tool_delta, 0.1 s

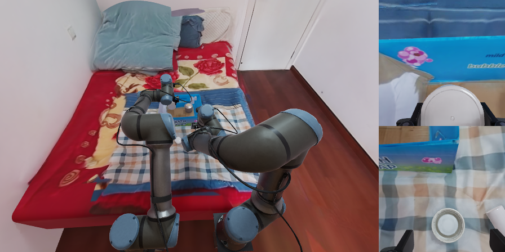R 62 835 681, -1 92 40, 100 -1 3, 88. L -174 872 980, -1 95 31, 100 0 3, 65. Camera 987, -2 76 65, 100 3 0

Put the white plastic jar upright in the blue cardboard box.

R494499528500499500500 L493500522500500500460
